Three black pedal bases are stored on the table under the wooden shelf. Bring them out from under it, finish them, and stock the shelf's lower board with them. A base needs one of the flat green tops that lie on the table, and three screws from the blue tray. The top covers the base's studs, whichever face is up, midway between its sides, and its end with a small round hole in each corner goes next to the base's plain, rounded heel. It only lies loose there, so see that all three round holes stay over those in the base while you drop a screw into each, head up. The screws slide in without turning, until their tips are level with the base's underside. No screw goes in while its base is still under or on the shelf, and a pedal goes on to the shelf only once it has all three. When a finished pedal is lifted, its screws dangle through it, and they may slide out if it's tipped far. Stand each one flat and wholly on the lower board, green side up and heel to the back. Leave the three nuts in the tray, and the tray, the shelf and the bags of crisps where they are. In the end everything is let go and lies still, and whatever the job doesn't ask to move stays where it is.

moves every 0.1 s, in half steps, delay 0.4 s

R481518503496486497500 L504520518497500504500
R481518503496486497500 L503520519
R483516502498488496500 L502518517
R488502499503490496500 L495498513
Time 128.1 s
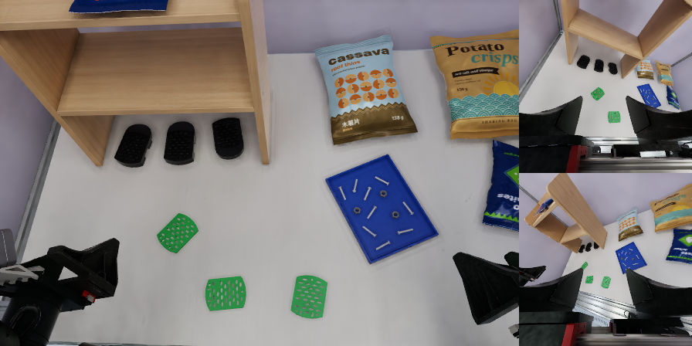C562 R561629289473517595585550516087 L428645301504522598594465504088

R491496500503494496500 L496488511506496499500
R493496499504494498500 L495488509506496499500
R493494499504494498500 L495490509
R494496501504496498500 L497492508
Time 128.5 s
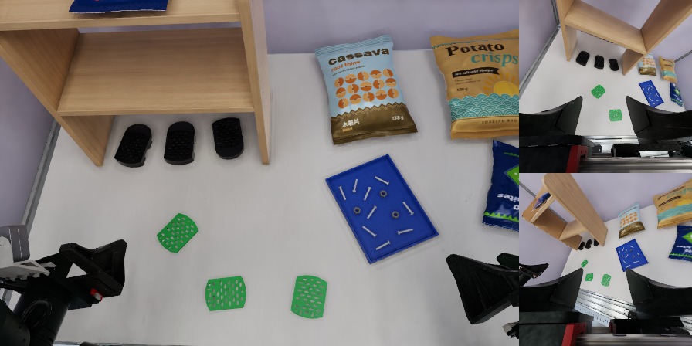C562 R560632290470520593585550517087 L429649302505525597594467503088

R496496500 L496496506
R498496501
R498494501
R500494500
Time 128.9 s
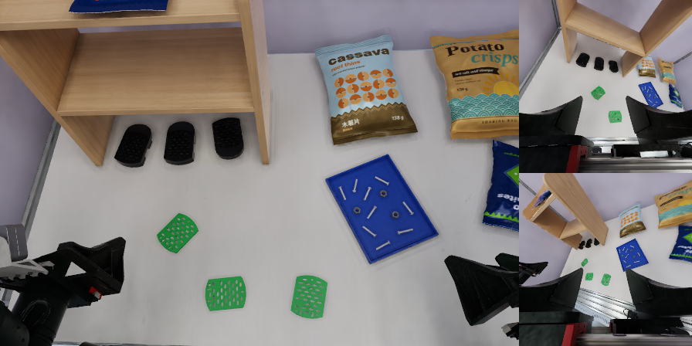C562 R559632290469520593585550518087 L429648302504523597594466504088

R501496502 L504502498
hold
hold
hold
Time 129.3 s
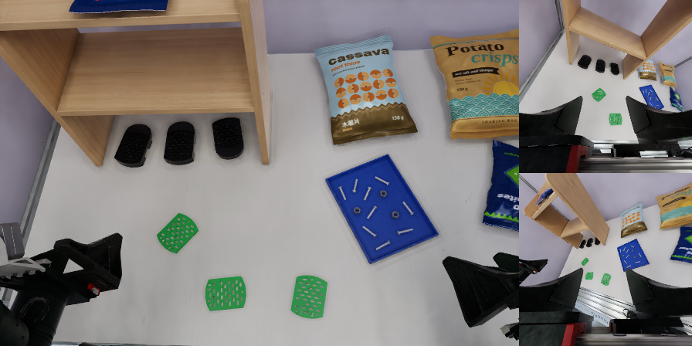C562 R558632290467519592585549520087 L428648303502522597594466505088

hold
hold
hold
hold
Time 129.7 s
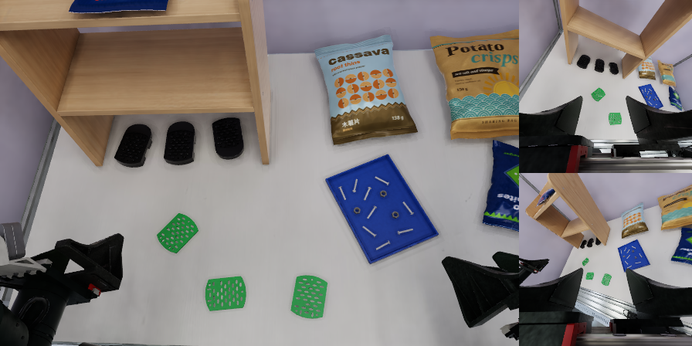C562 R558632290466519592585549521087 L429648303504522597594466504088

R489502514497492495488 L504522518495500504495
R477504531494484487488 L508544539493500508495
R478504533495484489491 L508544539495500507500
R468506536496480487500 L506544548495500509500
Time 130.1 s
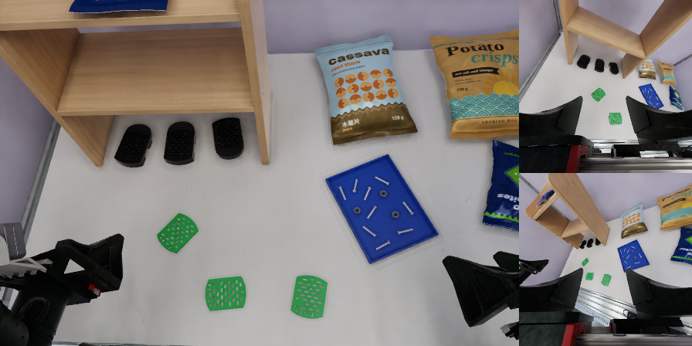C562 R558632290467519593585549520087 L429648303504522597594466504088

R468500531502480486500 L506534553502500508500
R460498531503474483500 L509540564503500510500
R470500526502480486500 L507528550502500508500
R468504527500480487500 L508524552504500509500
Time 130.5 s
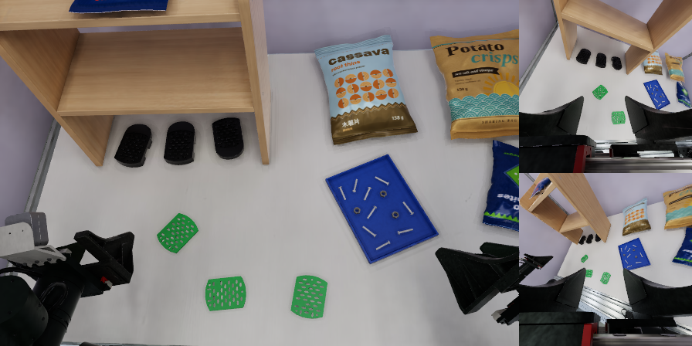C562 R556633294462524589585547523076 L430656307504529596595470505084

R461500519503476487500 L506520557506500508500
R447498515505470487500 L508536567505502511500
R456496510505476491500 L508526552504500507500
R456498510505476491500 L510522553506502508500
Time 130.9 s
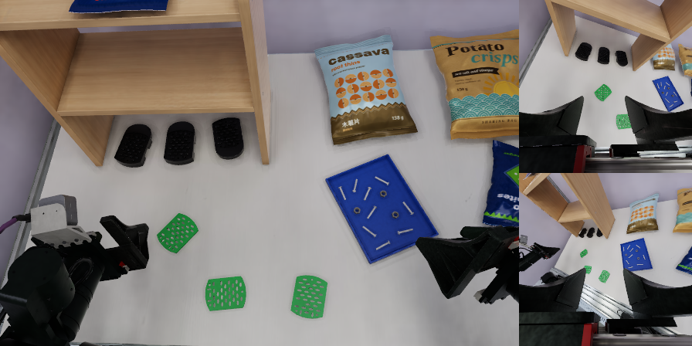C562 R551635299455529584585541532076 L431665314504535594597475505084

R456496510506476490500 L511516559510502506500
R444500509505468488500 L512530570509502509500
R453498505505474491500 L509526554506500508500
R445500505506470490500 L511510564507502510500
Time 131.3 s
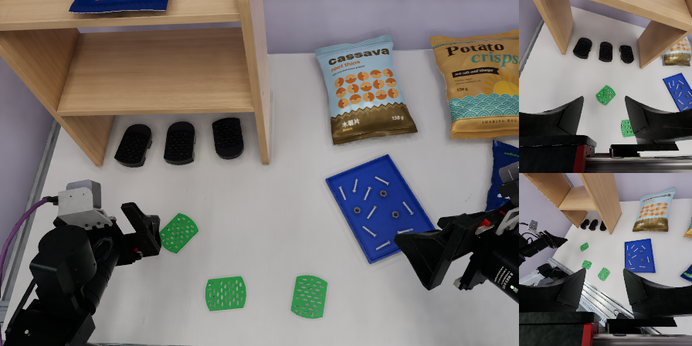C562 R545637302447534578583536541076 L432674322503540592598480505084

R434500501508466489500 L514490578510502511500
R437496500509466491500 L513478576511502508500
R430506503508466489500 L513486572511502508500
R427508505510464488500 L511486564514502506500
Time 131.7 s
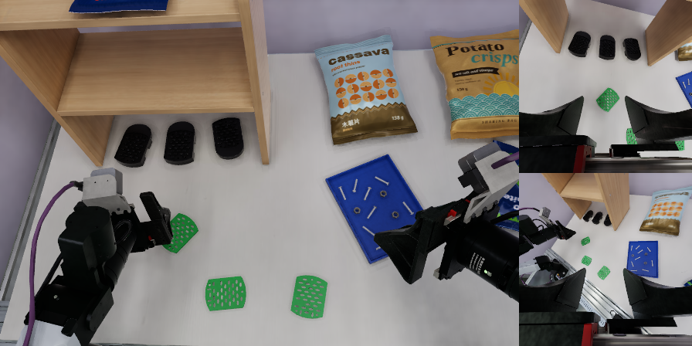C562 R539640304440538570580532551076 L434684329503545589599486504084

R433502500511466490500 L511470559521500503500
R428506499511466490500 L511484559517500503500
R427510500511466490500 L511488559515500504500
R429502497513466494500 L510490557513500505500
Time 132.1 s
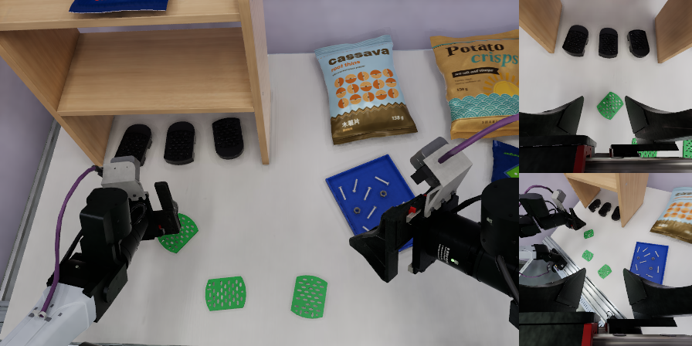C562 R530644306433544560573527563076 L435691336502551586600492503084

R426506494514464493500 L511492559513500505500
R424510495514464493500 L512488561515500504500
R422510491514464493500 L512486561517500503500
R421518490513464494500 L512490561515500504500
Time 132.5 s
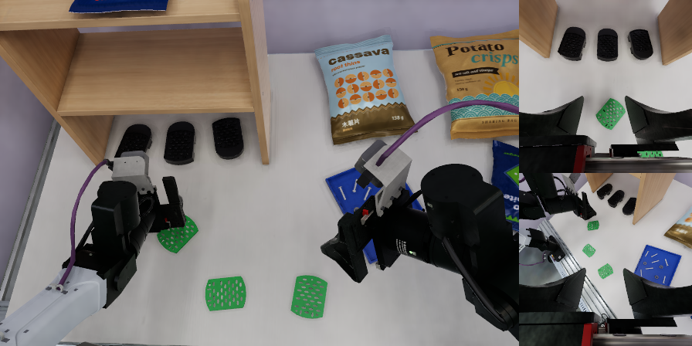C562 R519652307428551547564522574076 L436697341502551586600494501084

R423520489513464494500 L512492561515500504500
R423520489513464496500 L513492563515500504500
R423526484513464496500 L513496563513500505500
R423528484513464496500 L513498563513500505500
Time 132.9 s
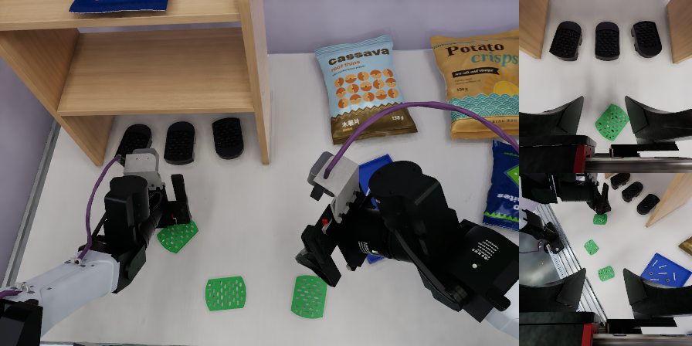C562 R509659307425555536552517584076 L436703345501553585600497500084

R424530482513464496500 L514500565513502505500
R426536481513464496500 L513488554514500502500
R428540480513464496500 L509478540512500501500
R430542481513464496500 L506480522507500501500
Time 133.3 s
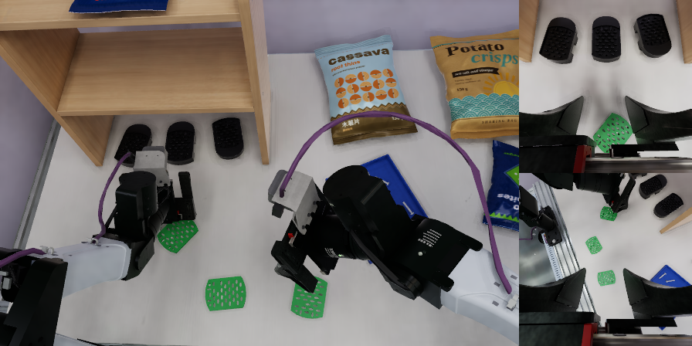C562 R500668306424560525539512591076 L437709350501555584600500499084

R432544480513464496500 L504480518505498502500
R433544482513464496500 L506480517505500502500
R443530483511468499500 L506480517505498502500
R450532484509472500500 L505482515
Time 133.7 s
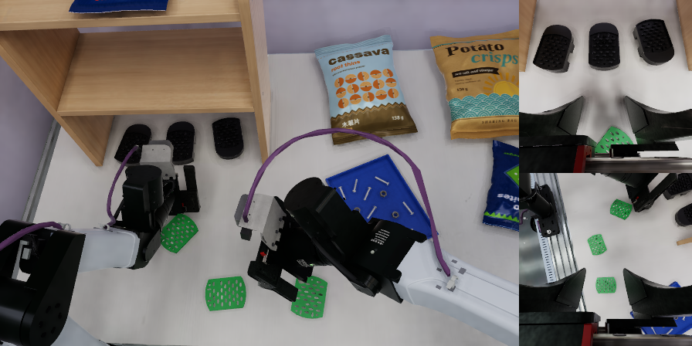C562 R491679304425565514525507597076 L438711355502552585600501498083

R458532487509476500500 L503486512
R460534486507478501500 L502494504
R462530485507480501500
R467516487506482504500
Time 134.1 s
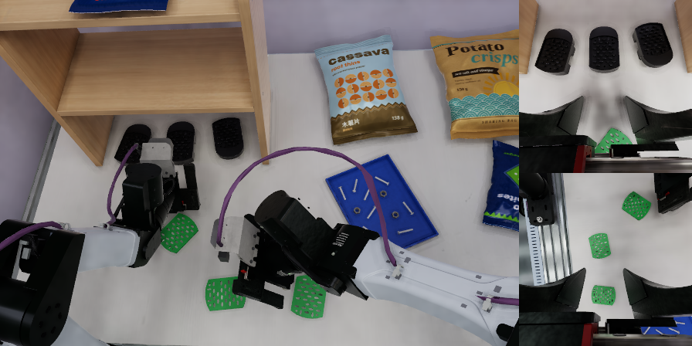C562 R484691302428569505511503599076 L438710356501551586600501498083

R471508487504486505500
R476504487503488505500
R478506486502490504500
R480508483499492503500
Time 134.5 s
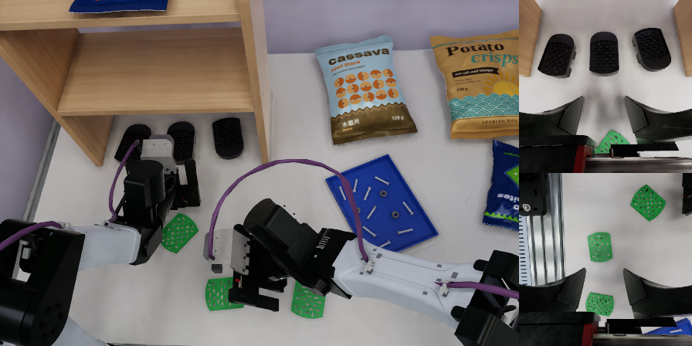C562 R481699302430571501503501600076 L438709357500550587600502499083

R484510481499492503500
R486510480498492501500
R488512479498492501500
R491514478497492499500
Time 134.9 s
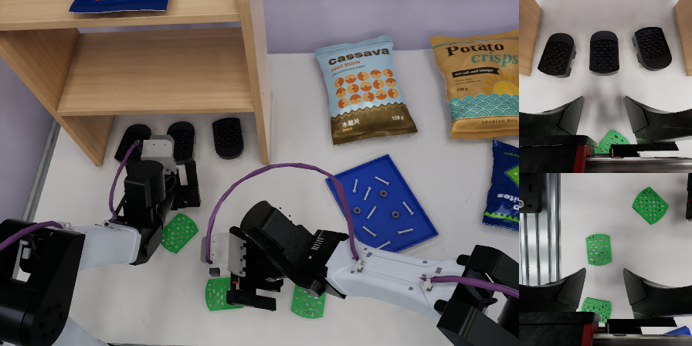C562 R479702302429571501500498600076 L438709357500550586600502499083

R493510477497492499500
R496506478497494499500
R496504478497494499500
R497504475496494500500
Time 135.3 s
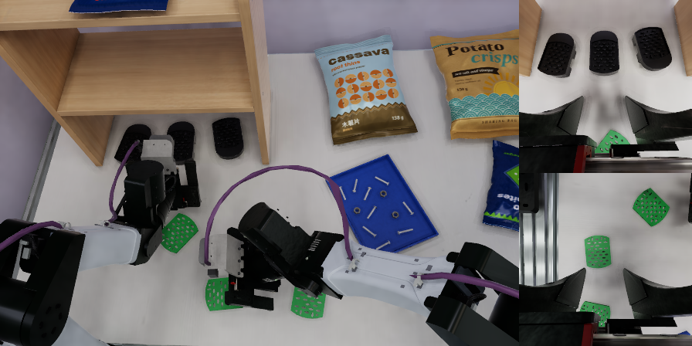C562 R478703303429570501499498600076 L438709357500550586600502499083

R498506474495494498500
R498506474495494498500
R500506478496494497500
R501504484
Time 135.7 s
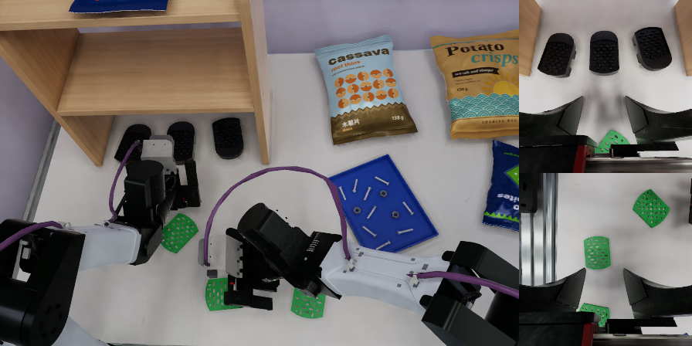C562 R477704303428569501499497600076 L438709357500550586600502499083

R505504493
R505502497
R505502497
R504502500
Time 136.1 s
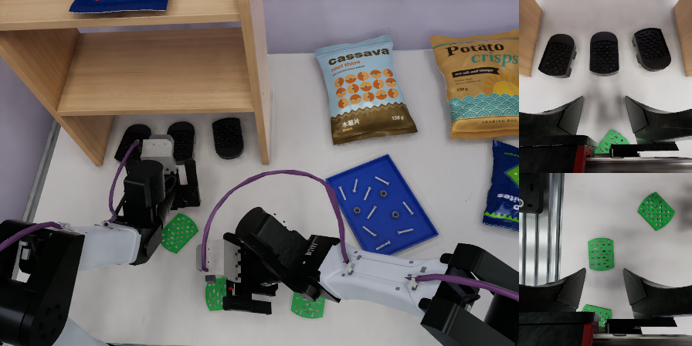C562 R476704301428569499496498600076 L438708357500550587600502499083

hold
hold
hold
hold
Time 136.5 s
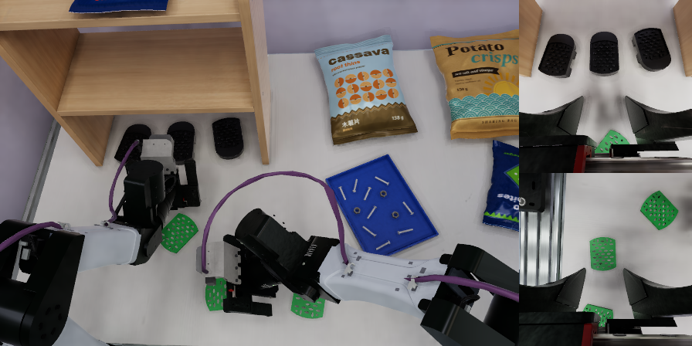C562 R477704300428570498495498600076 L438708357500550587600502499083

hold
R480504501500498500500 L504504522499504498500
R462510499500496500500 L509508545
R444516499500494500500 L507510568
R432512498501492502500 L503522574
R445500502502494504500 L494526547494502501500
R464496504 L488528539492500502500
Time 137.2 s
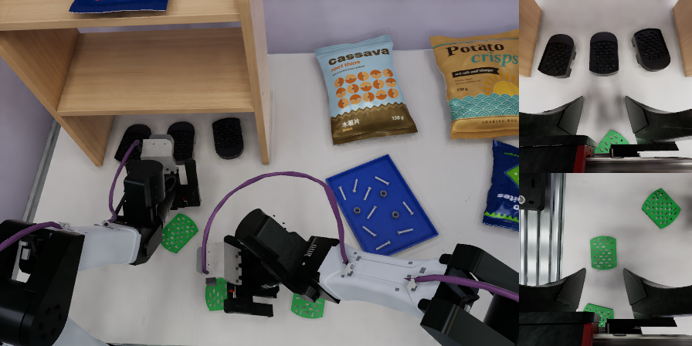C562 R477705300429571497495499600076 L439708358501549587600501498083

R478498506501500502500 L487526533491500504500
R481500507 L490526538491500504500
R481500507 L489528528491500504500
R483498506 L487528520491500504500
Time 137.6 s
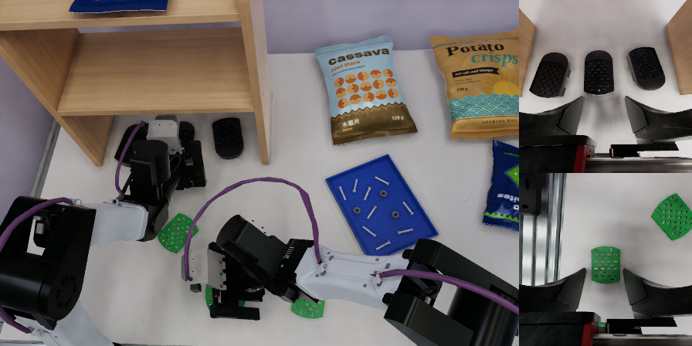C562 R470710298431572494491500600076 L441708369503548588600499497083

R485498505 L486528516493500504500
R485498505 L488528517493500504500
R485498505 L486528518493500504500
R487498504 L486530516493500504500
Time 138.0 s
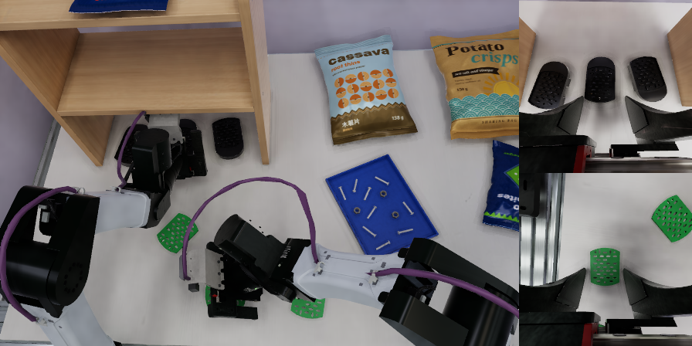C562 R470710299431572494491500600076 L441707375502547588600499498083

R488498503 L487528515493500504500
R494498501 L486528513493500504500
R496498500 L488528508493500504500
L487526504493500504500
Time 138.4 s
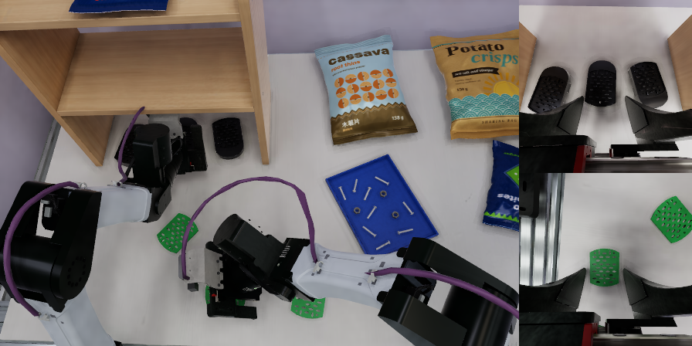C562 R469710299431572494491500600076 L441707378502546589600499498083

L487524500493500504500
L487524500493500504500
L487524500493500504500
L487524500493500504500
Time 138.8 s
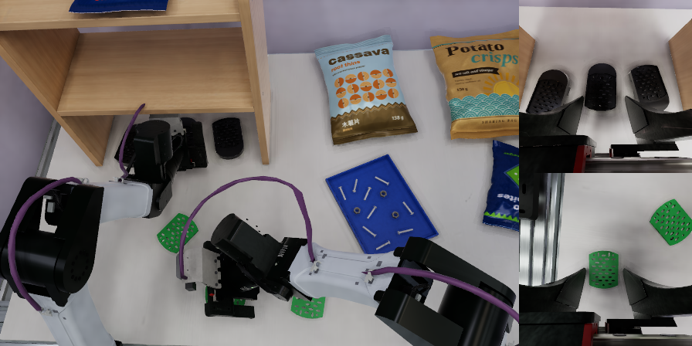C562 R468710299430572494491500600076 L441707380502546589600499498083

L489522501493500504500
L493516499
L498506501
hold
hold
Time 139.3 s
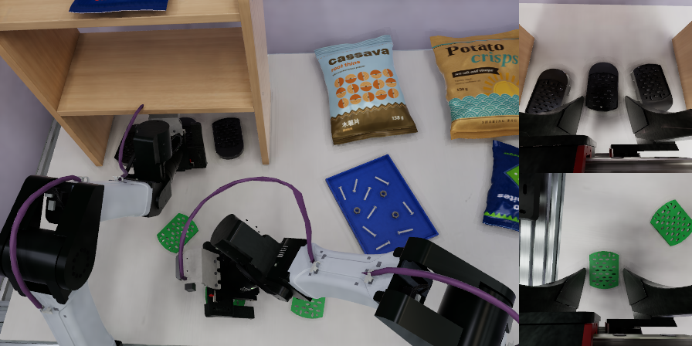C562 R468710299430572493490500600076 L440709380502548588600499499083

hold
hold
hold
R499500503500500500460
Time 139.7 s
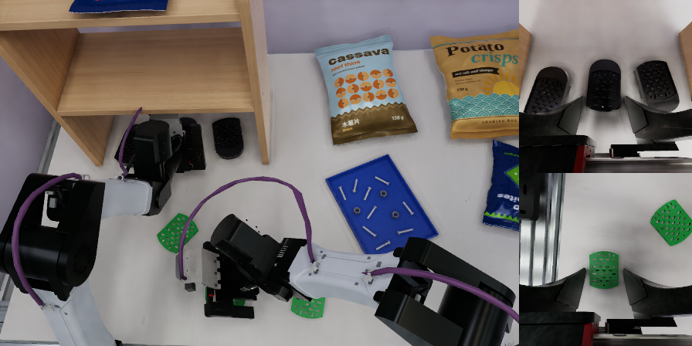C562 R468710299430571493491500600076 L440711380501550587600500498083

R499500503500500500460
R498500501500500500460
R500500500500500500460
R500500500500500500460
R500500500500500500460
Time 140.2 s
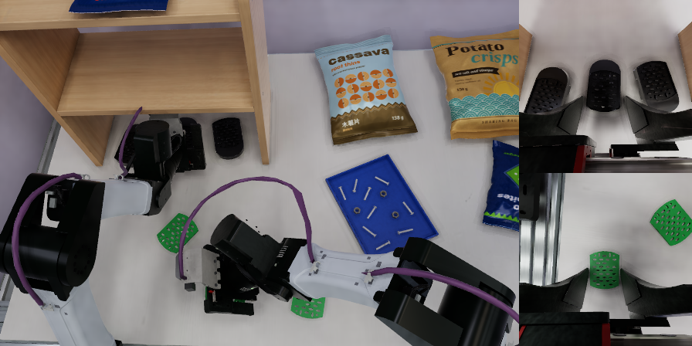C562 R468710299430571494491500600062 L440710380501549587600501498083

R500480500502500504490
R500460500504500509490
R500442500506500513490
R498424501508500516490
